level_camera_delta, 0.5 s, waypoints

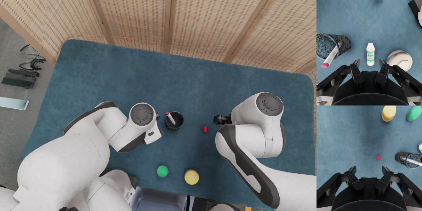R 293 846 146, 0 100 0, -98 0 19, 85. L -60 923 164, -4 100 9, -88 1 -47, 64. Camera 1021, 0 96 26, 100 0 0

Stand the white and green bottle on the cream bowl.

R500500500500500500501 L493572504498499500495
